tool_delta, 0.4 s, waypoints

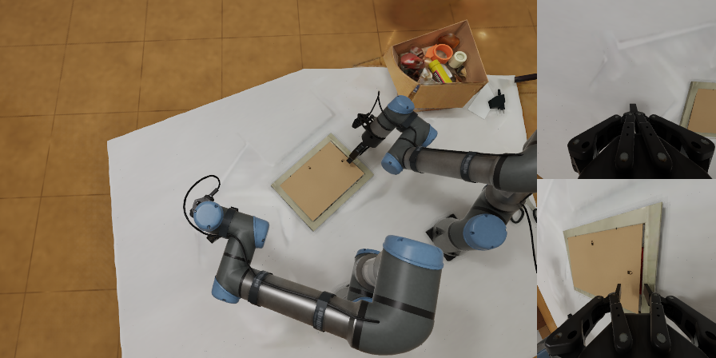R 339 1210 422, -37 87 -33, 65 49 58, 46. L -158 1073 114, 1 100 0, 69 0 72, 0. Camera 1265, -1 96 27, 100 1 0

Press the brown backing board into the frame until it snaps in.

R513416527465500500499 L500500500501500500500
